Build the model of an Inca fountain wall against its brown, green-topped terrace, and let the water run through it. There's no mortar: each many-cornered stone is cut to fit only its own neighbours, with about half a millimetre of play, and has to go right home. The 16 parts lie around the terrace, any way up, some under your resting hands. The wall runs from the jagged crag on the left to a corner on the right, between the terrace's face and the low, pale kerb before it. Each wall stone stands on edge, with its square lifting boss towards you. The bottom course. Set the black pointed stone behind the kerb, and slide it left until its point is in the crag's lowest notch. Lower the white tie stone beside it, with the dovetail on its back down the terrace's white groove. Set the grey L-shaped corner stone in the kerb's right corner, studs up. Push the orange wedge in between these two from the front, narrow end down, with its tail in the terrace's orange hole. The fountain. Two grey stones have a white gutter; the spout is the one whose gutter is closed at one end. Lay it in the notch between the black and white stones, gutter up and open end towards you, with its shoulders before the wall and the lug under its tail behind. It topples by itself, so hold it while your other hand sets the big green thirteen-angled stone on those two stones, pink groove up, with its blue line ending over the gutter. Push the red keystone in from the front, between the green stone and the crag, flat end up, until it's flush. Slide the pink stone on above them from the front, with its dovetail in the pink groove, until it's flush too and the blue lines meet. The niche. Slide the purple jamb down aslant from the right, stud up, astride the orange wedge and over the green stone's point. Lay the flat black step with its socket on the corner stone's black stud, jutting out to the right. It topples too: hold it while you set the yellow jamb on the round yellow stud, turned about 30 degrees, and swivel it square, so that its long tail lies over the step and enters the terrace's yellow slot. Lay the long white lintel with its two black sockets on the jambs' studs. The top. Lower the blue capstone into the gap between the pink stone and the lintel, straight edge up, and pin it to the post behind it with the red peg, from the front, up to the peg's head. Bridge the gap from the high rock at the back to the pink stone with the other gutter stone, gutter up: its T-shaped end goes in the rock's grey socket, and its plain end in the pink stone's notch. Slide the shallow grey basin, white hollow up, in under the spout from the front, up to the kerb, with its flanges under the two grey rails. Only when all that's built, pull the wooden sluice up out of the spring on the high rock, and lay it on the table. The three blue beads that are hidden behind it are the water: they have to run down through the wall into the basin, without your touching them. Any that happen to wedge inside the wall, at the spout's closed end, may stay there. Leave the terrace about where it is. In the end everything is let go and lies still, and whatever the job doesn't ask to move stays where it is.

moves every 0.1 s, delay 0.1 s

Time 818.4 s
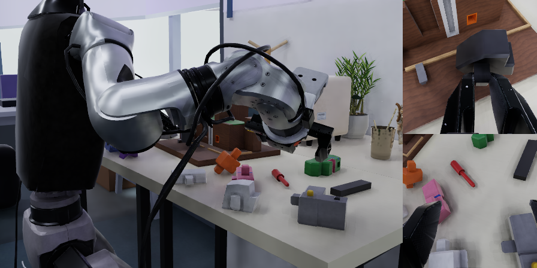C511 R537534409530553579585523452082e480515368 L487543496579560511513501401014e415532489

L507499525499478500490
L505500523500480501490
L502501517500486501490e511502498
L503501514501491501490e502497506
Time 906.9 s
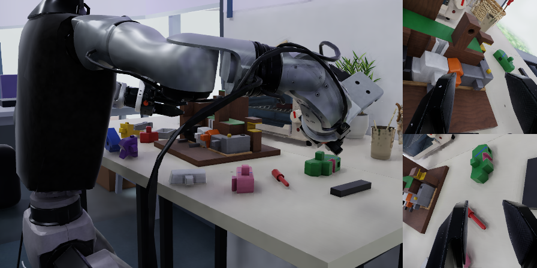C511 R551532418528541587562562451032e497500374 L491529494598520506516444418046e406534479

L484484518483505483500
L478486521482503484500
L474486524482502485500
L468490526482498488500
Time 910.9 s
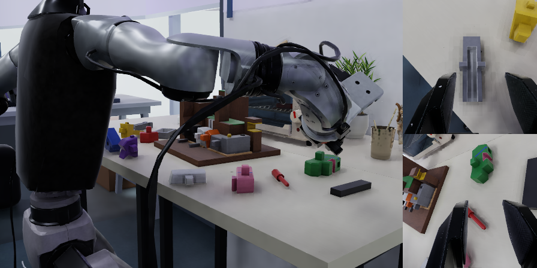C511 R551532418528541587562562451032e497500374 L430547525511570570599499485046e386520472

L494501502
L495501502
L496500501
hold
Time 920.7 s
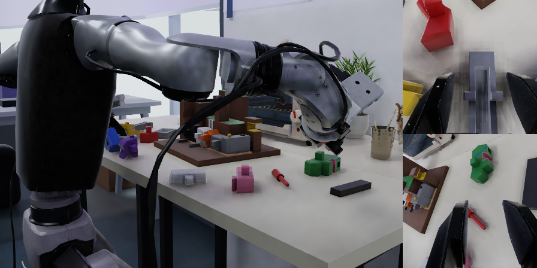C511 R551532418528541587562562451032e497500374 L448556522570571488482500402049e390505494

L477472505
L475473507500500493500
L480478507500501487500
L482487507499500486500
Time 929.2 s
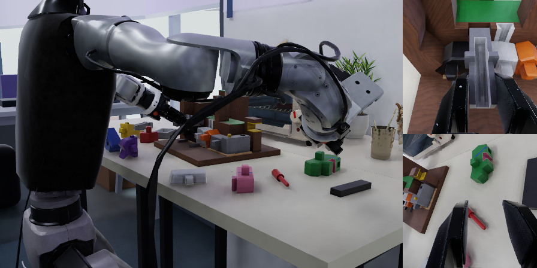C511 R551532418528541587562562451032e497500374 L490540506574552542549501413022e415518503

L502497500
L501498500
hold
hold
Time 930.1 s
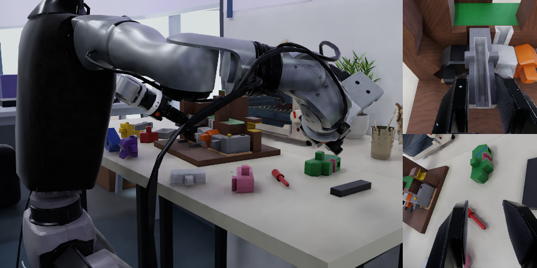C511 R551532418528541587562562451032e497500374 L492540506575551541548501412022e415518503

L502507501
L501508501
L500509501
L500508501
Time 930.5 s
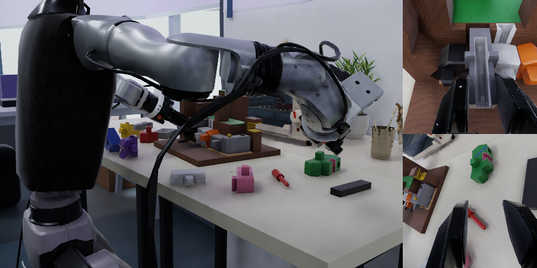C511 R551532418528541587562562451032e497500374 L493542507576551541548501412022e416519503

L501507500
L501506500
L501506500
L500506501
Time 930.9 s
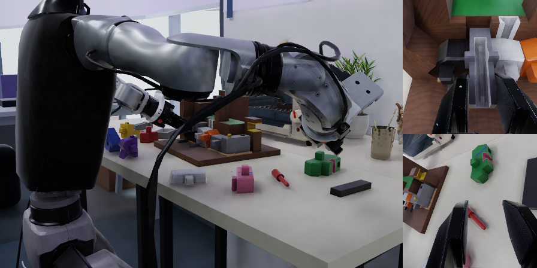C511 R551532418528541587562562451032e497500374 L493545507576551541548501412022e416520502

L500506500499500501490
L499506500
L499506499
L500504499
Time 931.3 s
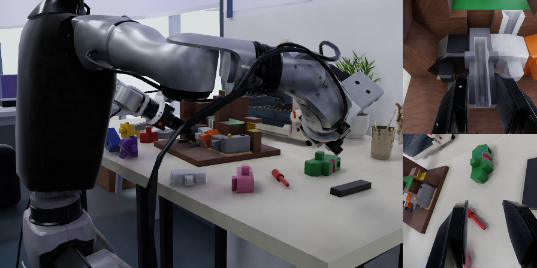C511 R551532418528541587562562451032e497500374 L493546507575551541548501412022e416521501

L500503499
L500502499
hold
hold
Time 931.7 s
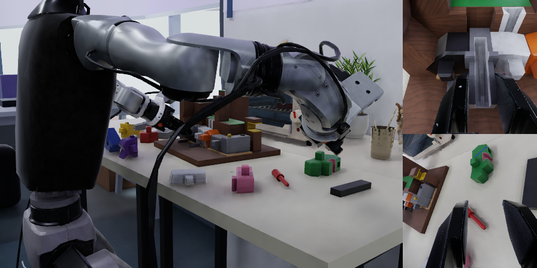C511 R551532418528541587562562451032e497500374 L493547507575551541548501412022e415521501

L499502499500499499490
L499503499501499497490
L499503499
L499503500
L499502500
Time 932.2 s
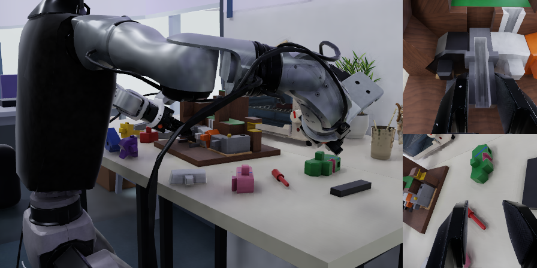C511 R551532418528541587562562451032e497500374 L493547507576548543549500413022e415522500

L499502500
L499502500
L499502500
L499502500
L499502500
L499502500
L499502500
L499502500
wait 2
R500500504496501493500 L500500500
R500499508493502486500 L501499500500500500490
R501500523492502480500
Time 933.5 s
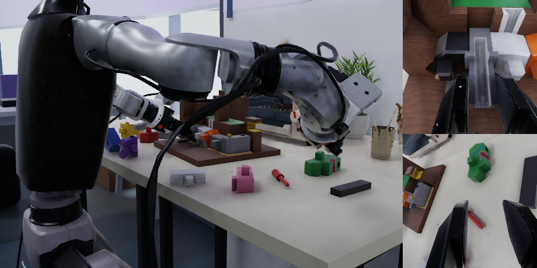C511 R551534418531545584563556446032e496501373 L493547507576548543549500413022e415522500

R505498536493502477500
R505504542494502478500
R504511541493502481500
R503512533494501485500
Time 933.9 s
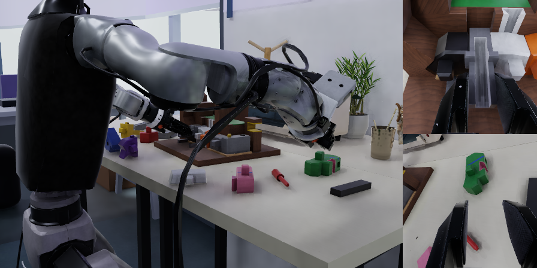C511 R552535431544542579573534441032e494504373 L493547507576548543549500413022e415522500

R502513529493501487500
R502513524493501488500
R501512523494501490500
R501510518495501491500
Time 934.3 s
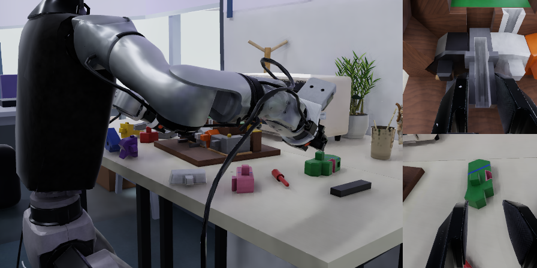C511 R553538439550542576576521439032e496510377 L493547507576548543549500413022e415522500

R500507514497500494500
R500505512497500493500
R501504511497500493500
R501504510497500492500
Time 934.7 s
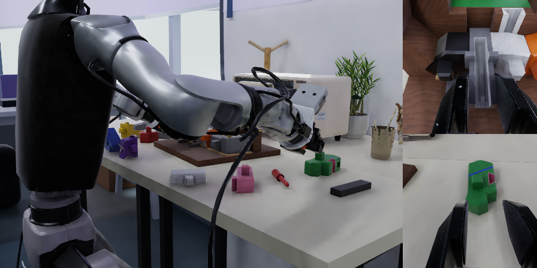C511 R554541443554541573577512437032e497513380 L493547507576548543549500413022e415522500

R501503511497500493500
R501503510497500493500
R501504510497500493500
R500503507498500494500
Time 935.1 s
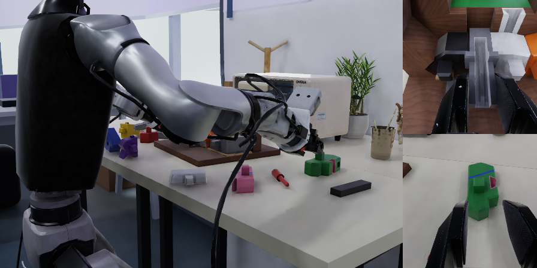C511 R555542446558540572577504436032e498515382 L493547507576548543549500413022e415522500

R499501506499500496500
R499499504
R498499504
R498498505
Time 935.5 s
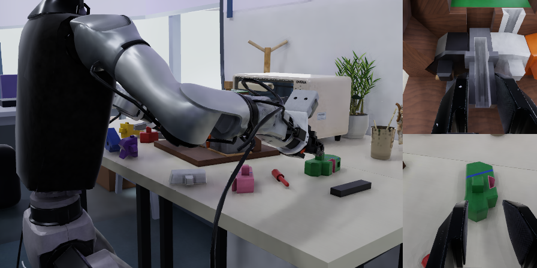C511 R555543447560539570576500435032e498516383 L493547507576548543549500413022e415522500

R498498505
R498499504
R499499502
hold
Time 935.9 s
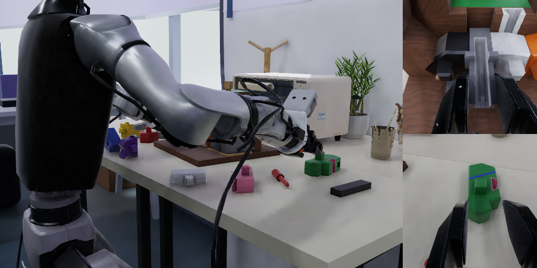C511 R555543448559538571577499436032e498516384 L493547507576548543549500413022e415522500

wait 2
R505503507
R510506513501499501500
R510508512
R509510507
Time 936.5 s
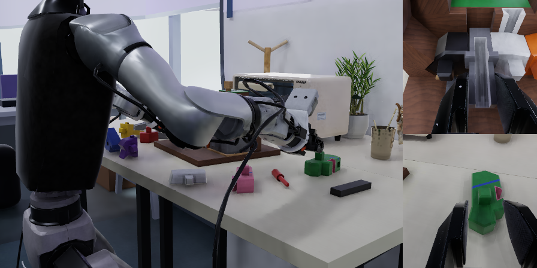C511 R557543451559537572577500436032e499517386 L493547507576548543549500413022e415522500

R508509506
R508508507
R506507506
R504505503
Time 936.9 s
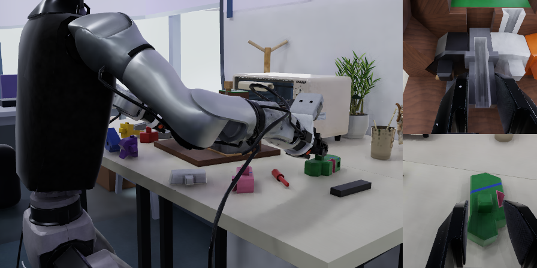C511 R560546454559538571577501436032e501519391 L493547507576548543549500413022e415522500

R503504503
R504504504
R504504506
R504504505
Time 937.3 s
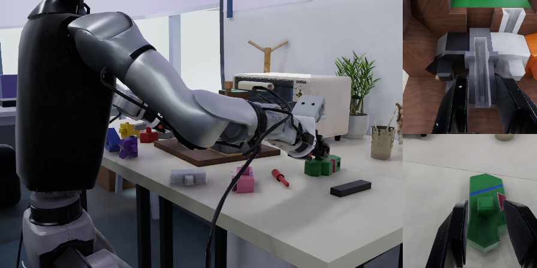C511 R561546455559538571577501436032e501519393 L493547507576548543549500413022e415522500

R502503503
R501502502
hold
hold
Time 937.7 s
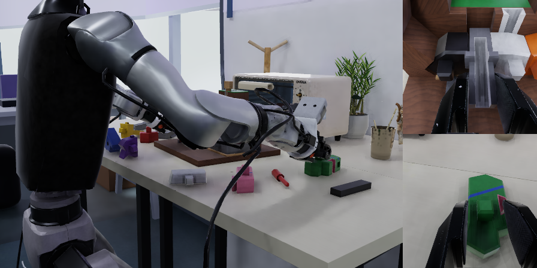C511 R562547456559538571577500436032e502519395 L493547507576548543549500413022e415522500

hold
hold
hold
R500500500500500500473
R500500500500500500473
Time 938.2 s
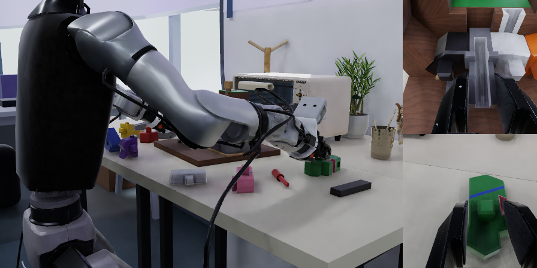C511 R562547456559538571577500436026e502519395 L493547507576548543549500413022e415522500

R500500500500500500486
R500500500500500500493
R500500500500500500493
R500500500500500500493
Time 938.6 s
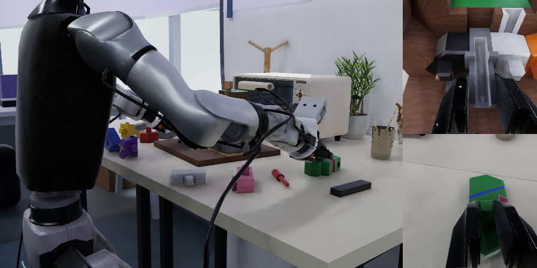C511 R562547457559538571577500436014e502519395 L493547507576548543549500413022e415522500

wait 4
R500494500
R500488500
R496479500499497493490
R494470500500494486490
R485466500500491481490
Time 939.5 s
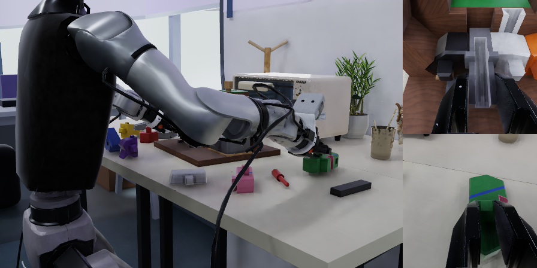C511 R561544457558538572579497439014e502518393 L493547507576548543549500413022e415522500

R477466501500489479490
R469468504500489479490
R466468506501490480490
R473475505501493485490
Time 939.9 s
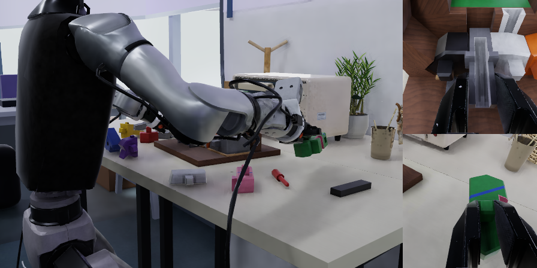C511 R551534457555526580584476450014e499515385 L493547507576548543549500413022e415522500

R472478505501493486490
R469479506501493485490
R469481505500493486490
R466483507500493486490
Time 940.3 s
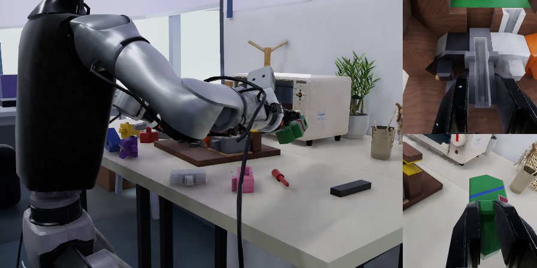C511 R542529459551519584583465457014e498514381 L493547507576548543549500413022e415522500

R465484508500493485490
R466487508500494486490
R466489509499494485490
R464491510499493485490
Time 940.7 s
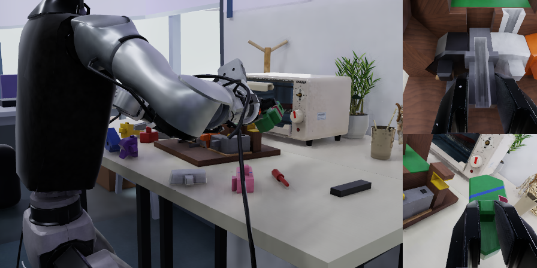C511 R530524463546511588580452464014e497513379 L493547507576548543549500413022e415522500

R466493510498494487490
R466493513499493486490
R464494516499493485490
R468496514500494487490
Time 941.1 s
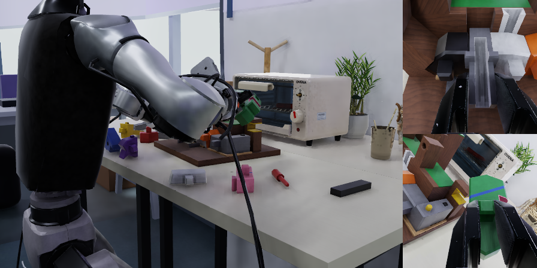C511 R517521468538505592573437473014e497515381 L493547507576548543549500413022e415522500

R468499516499493486490
R468501518499493485490
R473501516499494487490
R474504518499493486490
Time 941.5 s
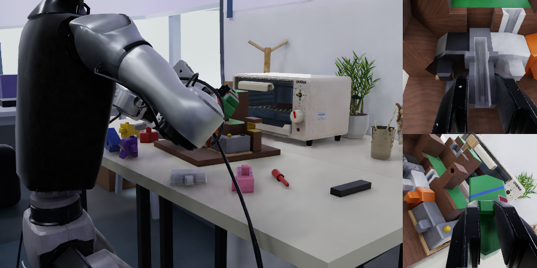C511 R508520474531501595565427479014e498518386 L493547507576548543549500413022e415522500

R473505522498492484490
R478505518499494487490
R481509519498494487490
R481511523498493485490
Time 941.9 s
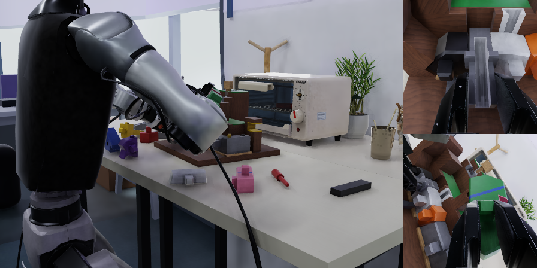C511 R500521481522498597554417486014e500521394 L493547507576548543549500413022e415522500

R479511531499490481490
R482515530498490480490
R488518529498490480490
R492517527498490482490
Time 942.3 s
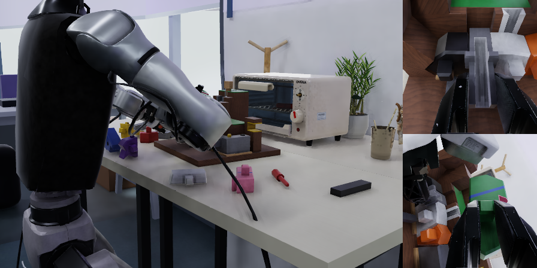C511 R494525492510496599536407493014e502522404 L493547507576548543549500413022e415522500

R496513518499493487490
R499511514500494489490
R500509512500494489490
R500507513501494489490
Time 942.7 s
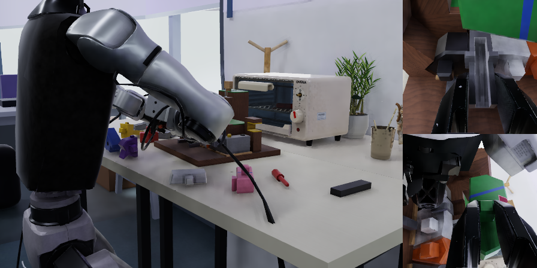C511 R493530498501498600521402498014e503520410 L493547507576548543549500413022e415522500

R500505510501495492490
R501505507501496493490
R502504506501496493490
R502503506501496493490
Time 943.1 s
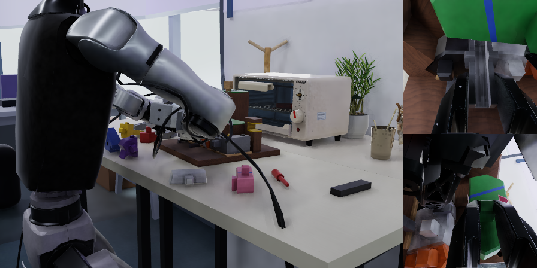C511 R494533501495500600511401500014e504519414 L493547507576548543549500413022e415522500

R502503506501496493490
R503503505501496493490
R502502504501496494490
R501500503502498497490
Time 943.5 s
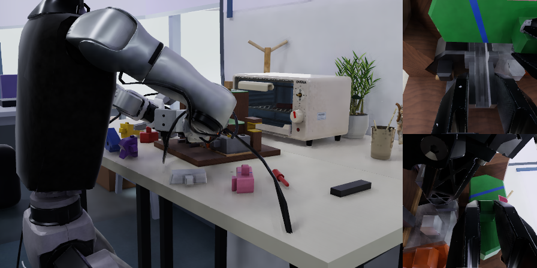C511 R495535503489502599501400502014e505518416 L493547507576548543549500413022e415522500

R499498502
R499496502
R499497501
R499497501
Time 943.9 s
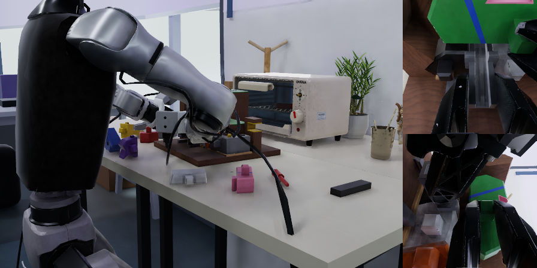C511 R495535503488501599500400501014e505517416 L493547507576548543549500413022e415522500

R500497501
hold
hold
hold
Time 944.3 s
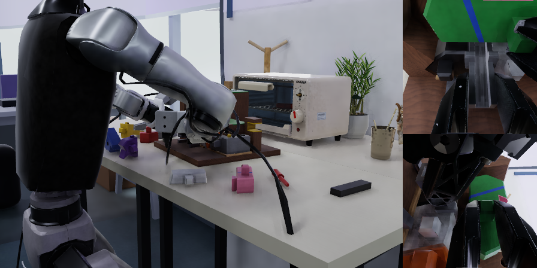C511 R494534504488500599500400500014e505517417 L493547507576548543549500413022e415522500

hold
R501501501
R502504501
R502506501
R502507501
R501507501
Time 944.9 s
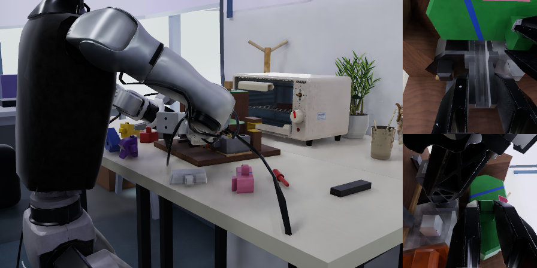C511 R495535504489499599500400499014e504518417 L493547507576548543549500413022e415522500

R500507500
R500507499
R499508499
R500507499
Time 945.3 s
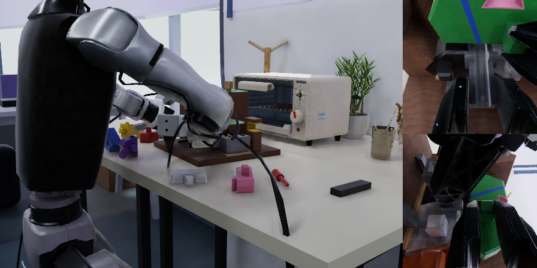C511 R495537504488499599501400499014e504518418 L493547507576548543549500413022e415522500

R501507499
R502507499
R503507499
R502506499
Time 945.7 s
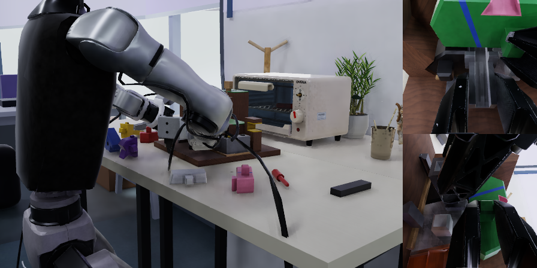C511 R496538504488498599501400498014e503519418 L493547507576548543549500413022e415522500

R502505499
R502504499
R502504499
R502504499
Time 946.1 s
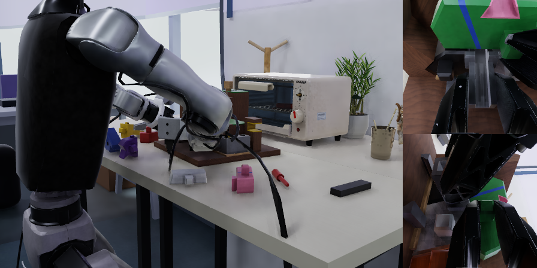C511 R496538504487498599501400498014e503519419 L493547507576548543549500413022e415522500

R501503499
R501502499
hold
hold
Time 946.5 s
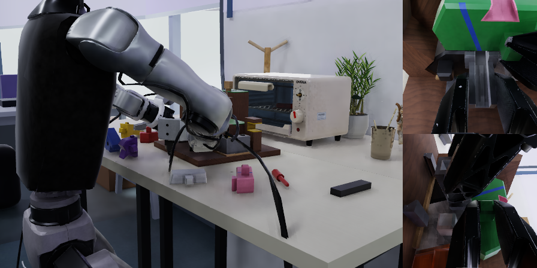C511 R496539504488499599501400499014e503519419 L493547507576548543549500413022e415522500

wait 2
L500499500
L501499500500500500514
L501499499500500500510
L500500500500500500506
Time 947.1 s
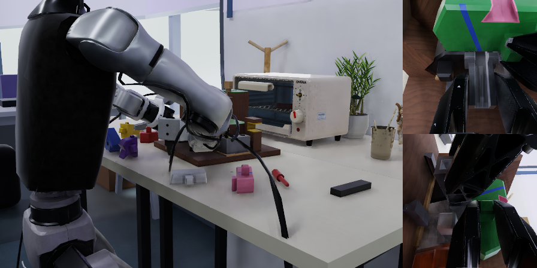C511 R496539504488499599500400499014e503519418 L493547508576549544550501413031e415522500

L501500498
L501500498
L501500498
R499500501 L501500498
R499499501
R499499501500500500514 L498498497
R499499501501499500505 L495496495
R498499500 L483489490
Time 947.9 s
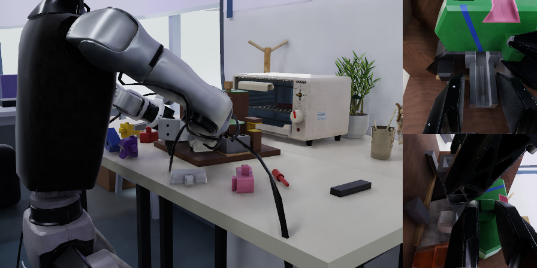C511 R496539504488499599500400499018e503519418 L493547507576549543548500413030e414522500

R497499500 L473483487
R497498500 L477485490
R498498498 L477487503501503500500
R498498495 L472491517501505500500
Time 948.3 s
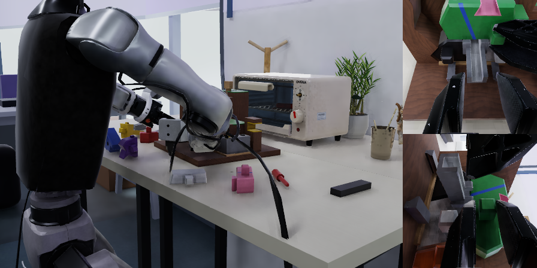C511 R496539504488499599500400499019e503519418 L486543502577549541547499412030e408518500

R499499493 L469491523502506501500
R500500483 L475488523501508497500
R501499475 L475489526501509497500
R501498471 L475490530503508497500
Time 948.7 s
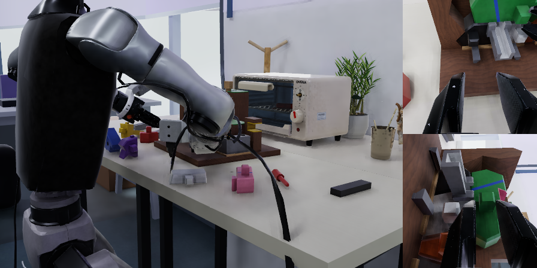C511 R497539500489500599500400500019e504519415 L474543508578553533539499408030e396503500

R500493480499502505500 L478487533505509496500
R502489488498506509500 L477488534505509496500
R504487494497508511500 L476492534505509498500
R511485494498509512500 L476496535505509499500
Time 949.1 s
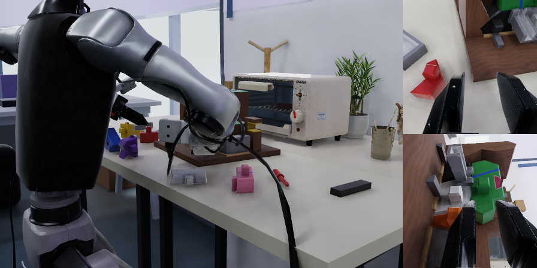C511 R499538493494502600507400503019e505517406 L463541518583550523527498404030e390492496

R514486493497510513500 L473503537504509501500
R514488493497509512500 L472508535503508502500
R519486490498510514500 L480507524502504503500
R525485486498511516500 L486507512501500503500
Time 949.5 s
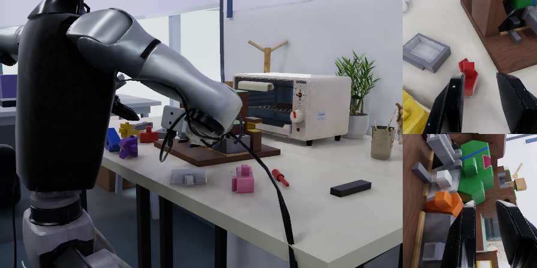C511 R503535490504506600519402505019e506516402 L458541527587548515517500401030e390493495

R531485481498512518500 L492505505501498503500
R532485479498511519500 L494503505502498502500
R522488485500507514500 L495504505501498503500
R521488484501506513500 L495503505501498502500
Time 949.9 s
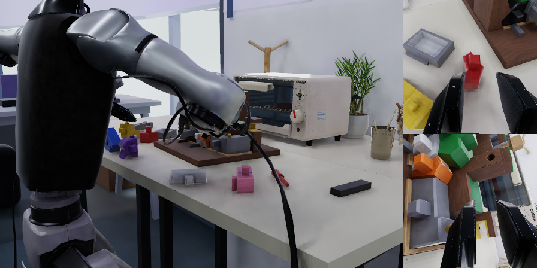C511 R514532483517513598539408505019e506513395 L456542528586549513515500401030e390493495

R523489481502507513500 L496503505501498502500
R526490478501507512500 L497502503
R525490477503506512500 L498501502
R526490475503506512500
